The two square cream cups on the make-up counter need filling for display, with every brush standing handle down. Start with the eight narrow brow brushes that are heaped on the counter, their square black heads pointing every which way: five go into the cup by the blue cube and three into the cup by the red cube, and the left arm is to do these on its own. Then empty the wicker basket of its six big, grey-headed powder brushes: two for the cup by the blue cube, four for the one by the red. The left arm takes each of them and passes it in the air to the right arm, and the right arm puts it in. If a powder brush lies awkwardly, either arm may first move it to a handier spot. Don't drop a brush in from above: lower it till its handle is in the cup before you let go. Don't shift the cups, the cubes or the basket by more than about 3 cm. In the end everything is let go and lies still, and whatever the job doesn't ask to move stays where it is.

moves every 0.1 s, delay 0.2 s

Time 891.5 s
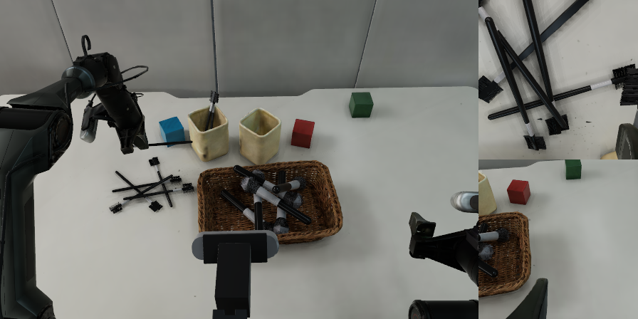C549 R574641338502551586600505495101 L441687423517598505495496600005

L525483499513517515497
L525483500513517514497
L525483501513517514497
L526483502513518514497
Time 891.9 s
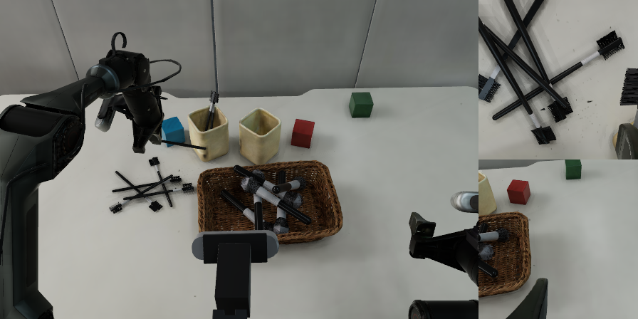C549 R574641338502551586600505495101 L450680422503599516516484597005

L527482503513518515497
L528482504513518515497
L529481505513518514497
L530479508513518514497
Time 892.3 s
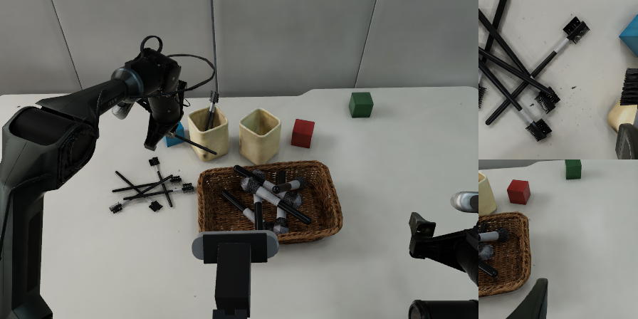C549 R574641338502551586600505495101 L459674422492595529539477589005

L531477510514518514497
L532477512514518514497
L532480511512518515497
L532483512512518516497
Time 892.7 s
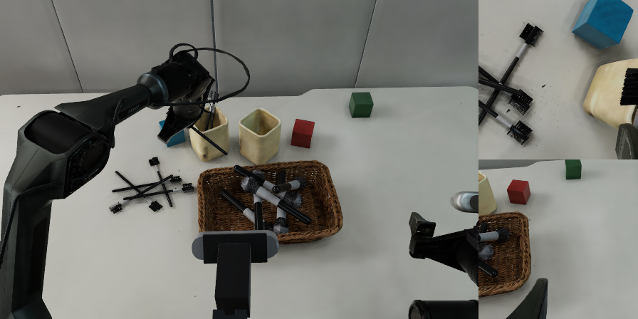C549 R574641338502551586600505495101 L469667424485588544559472576005

L532485512511519517497
L533485513511519517497
L534485515511519517497
L535484516511518517497
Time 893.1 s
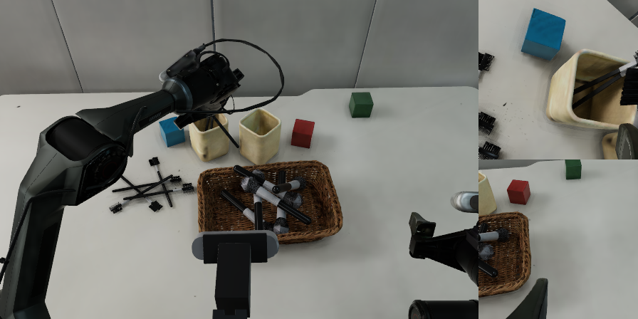C549 R574641338502551586600505495101 L480659428483578560577473558005

L535484516511518518497
L535484517511518518497
L536484517512519518497
L537484518512519518497
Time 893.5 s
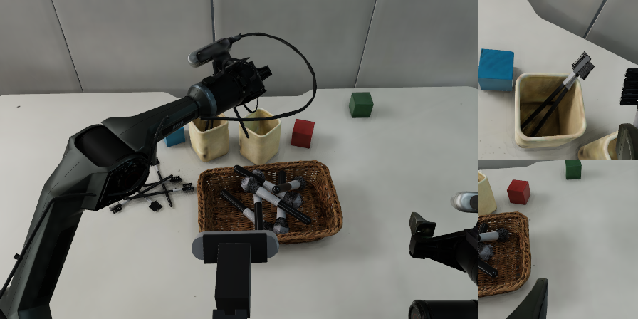C549 R574641338502551586600505495101 L492652433484567572590480539005

L538484519511519517497
L527491513507513513497
L522497510506511511497
L520500510506510511497
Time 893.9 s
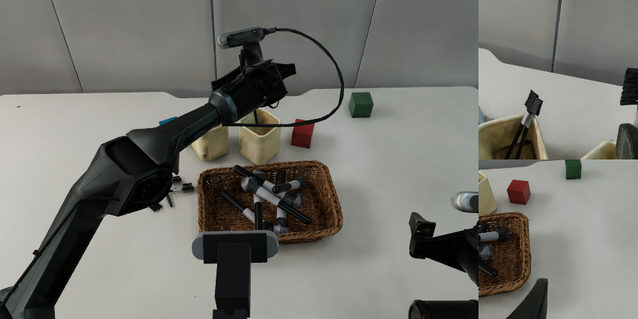C549 R574641338502551586600505495101 L503646439489555583598492519005

L517510508505509509497
L514518506504507507497
L510530503502505504497
L509538502501503502497
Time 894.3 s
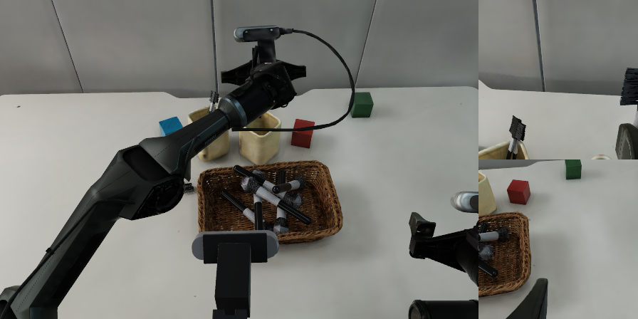C549 R574641338502551586600505495101 L508646441491550586600501510005

L508545501
L507545501
L507535501
L507533501
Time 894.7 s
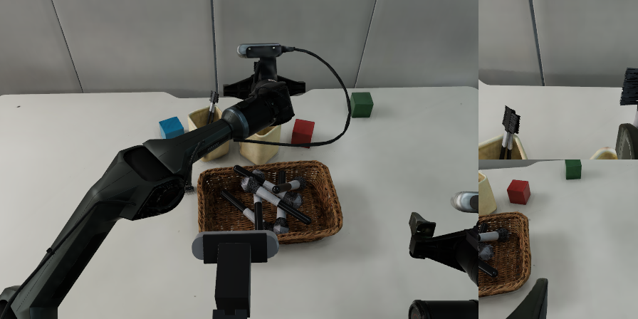C549 R574641338502551586600505495101 L509656442491549587600503509005

L506531501
L506530501
L505527500
L504525500
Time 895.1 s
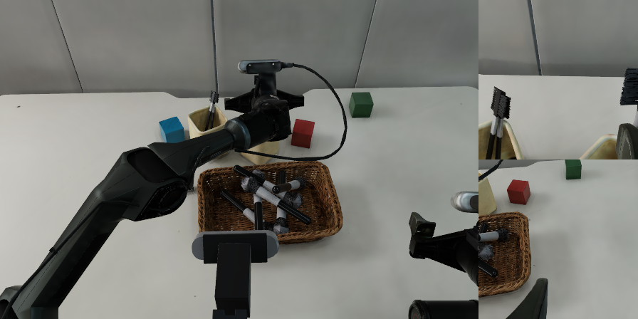C549 R574641338502551586600505495101 L509664442491548587600503509005

L504522500
L504520500
L504519500
L503519500
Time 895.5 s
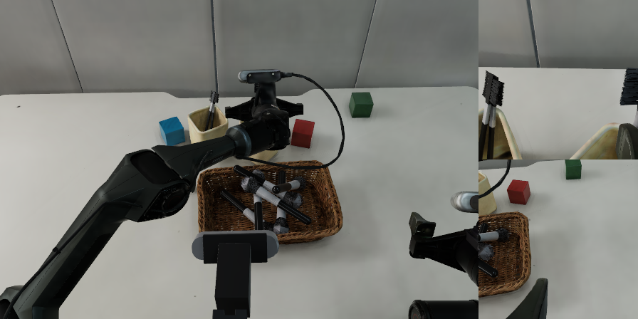C549 R574641338502551586600505495101 L509669442491548587600502509005

L503519500
L503519500
L503516500
L503513500
